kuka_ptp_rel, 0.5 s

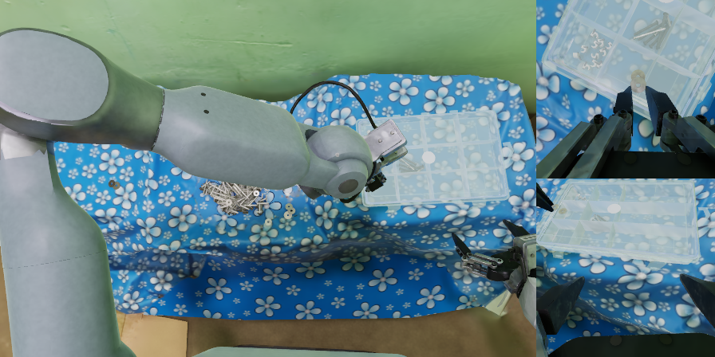R joints -123 69 70 135 29 -28 -29, 294 -329 105, 78 22 -59, 26 -97 -3, 101. L joints 135 81 -86 -106 -128 26 -30, 414 -142 103, 28 -33 -90, -86 -50 -8, 16. Camera 140 2 873, 31 9 -95, 2 -100 -9

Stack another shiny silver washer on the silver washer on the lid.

L: PTP_REL {A1 2.11, A2 0.38, A3 -1.36, A4 1.84, A5 0.96, A6 1.29, A7 -0.66}
L: GRIP(11.7)
